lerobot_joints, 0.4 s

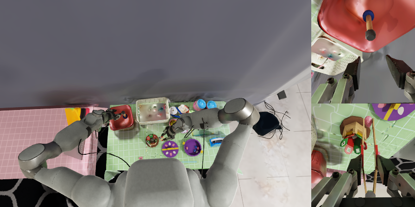R joints 26 59 -114 97 -134 1 19, 312 -45 166, -18 49 -85, -94 -34 0, 27. L joints -2 -27 72 -93 106 -23 1, 508 260 205, 46 -32 -83, 57 82 0, 41. Camera 69 -4 1486, 36 0 -93, -4 -100 -1
{"right_j1.pos": 26.3, "right_j2.pos": 58.7, "right_j3.pos": -114.4, "right_j4.pos": 96.9, "right_j5.pos": -133.7, "right_j6.pos": 0.8, "right_j7.pos": 18.9, "right_grip.pos": 27, "left_j1.pos": -1.8, "left_j2.pos": -27.1, "left_j3.pos": 71.5, "left_j4.pos": -92.7, "left_j5.pos": 105.8, "left_j6.pos": -23.1, "left_j7.pos": 1.2, "left_grip.pos": 41}

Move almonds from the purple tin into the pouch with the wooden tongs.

{"right_j1.pos": 24.4, "right_j2.pos": 62.9, "right_j3.pos": -109.4, "right_j4.pos": 95.7, "right_j5.pos": -131.1, "right_j6.pos": 4.4, "right_j7.pos": 19.4, "right_grip.pos": 16, "left_j1.pos": -1.8, "left_j2.pos": -27.1, "left_j3.pos": 71.5, "left_j4.pos": -92.7, "left_j5.pos": 105.8, "left_j6.pos": -23.1, "left_j7.pos": 1.2, "left_grip.pos": 41}
